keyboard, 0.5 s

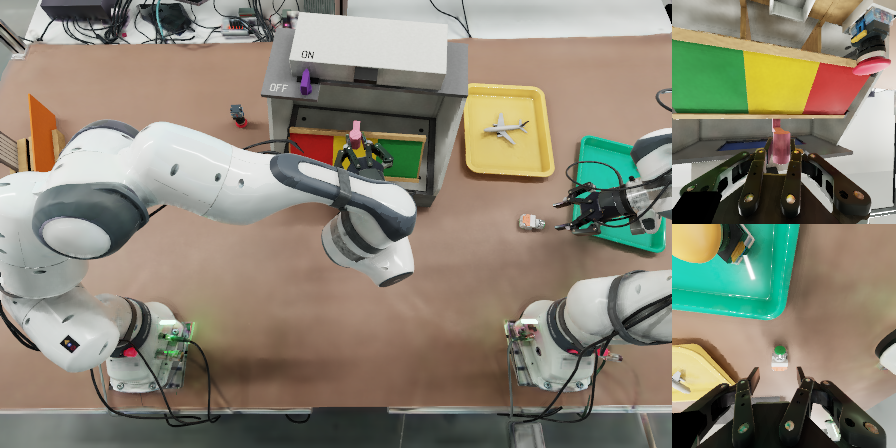R 600 964 374, -56 83 6, -13 -1 -99, 60. L 35 739 480, -17 18 97, -98 2 -18, 28. Camera 1042, -1 94 35, 100 1 0

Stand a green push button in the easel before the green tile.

L> d8 f3 w68 x28
